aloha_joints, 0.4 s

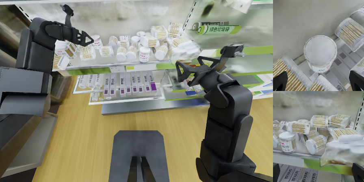R joints 3 12 -4 -138 -22 6 50, 478 -183 123, 95 29 -8, 29 -96 0, 99. L joints 44 -36 -12 74 50 -28 -62, 716 315 87, 70 -41 -58, -51 -86 -1, 85. Torso joints 13. Base. Camera 218 24 343, 50 0 -87, 0 -100 0
[0.760, -0.626, -0.213, 1.298, 0.878, -0.486, -1.088, 0.85, 0.047, 0.205, -0.062, -2.410, -0.392, 0.101, 0.870, 0.99, 0.013, 0.000, 0.000, 0.000]

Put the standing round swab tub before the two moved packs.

[0.806, -0.563, -0.257, 1.190, 0.815, -0.507, -1.022, 0.86, 0.047, 0.205, -0.062, -2.410, -0.392, 0.101, 0.870, 0.99, 0.013, 0.000, 0.000, 0.000]
